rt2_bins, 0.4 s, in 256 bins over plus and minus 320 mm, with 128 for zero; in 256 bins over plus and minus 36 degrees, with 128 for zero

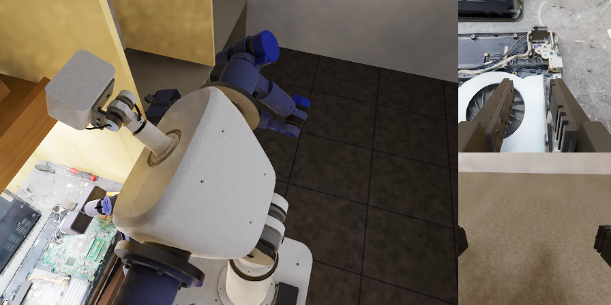R 444 -441 65, 93 -2 -37, -1 -100 2, 82. L 471 52 53, 74 2 -67, 2 -100 -1, 22. Camera -162 294 1058, 17 -53 -83, -95 -30 0

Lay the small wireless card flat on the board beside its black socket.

0 128 128 128 128 128 128 0 127 131 132 128 128 128 186
